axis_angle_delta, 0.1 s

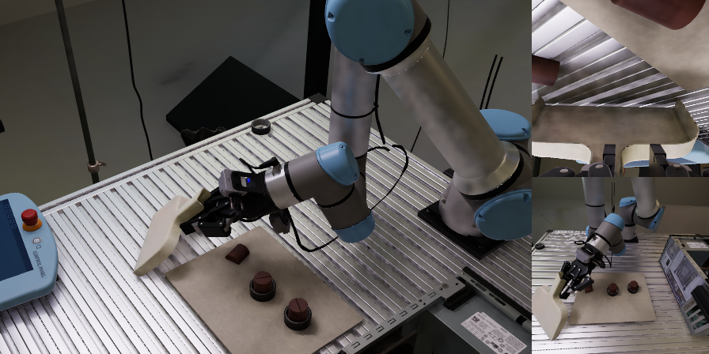R 502 -267 85, 67 -58 -47, 66 75 2, 26. Camera 931 535 891, -47 -63 -62, -80 60 0

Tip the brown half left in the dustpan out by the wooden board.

position: 0.1 -0.1 0.3; rotation: -0.57 -0.81 -0.15 0.4; gripper: 2.6
